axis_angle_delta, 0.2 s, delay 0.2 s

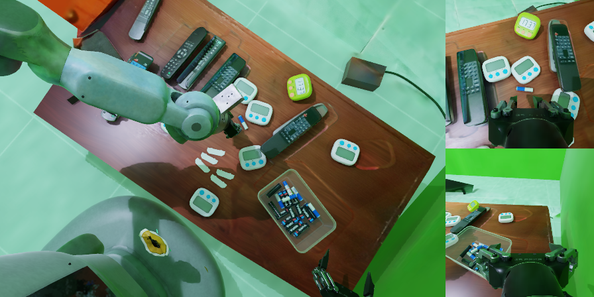R 420 -320 146, 78 24 -58, 28 -96 -3, 103. L 490 115 59, 36 -8 -93, -19 -98 1, 35. Camera 282 -40 1012, 13 13 -98, 70 -71 0

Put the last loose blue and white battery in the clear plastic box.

left position: 1.2 -0.5 -1.5; rotation: 0.40 0.00 -0.92 1.7; gripper: 6.0
